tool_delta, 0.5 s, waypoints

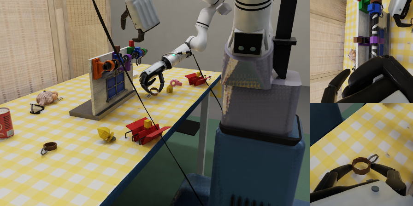R -2 342 1033, 19 71 -68, -96 -2 -29, 33, tips -7 72 134, -6 128 140, -14 89 85, -32 88 81, -51 93 79. L -83 99 901, -55 67 50, 66 72 -23, 39, tips 13 65 135, 15 126 141, 20 86 84, 37 87 77, 55 94 72. Camera 391, 0 35 93, 100 0 0

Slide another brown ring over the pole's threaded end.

R469503460489536557467t500500500i500500500m500500500l500500500 L500500500500500500505i500499500l500500500
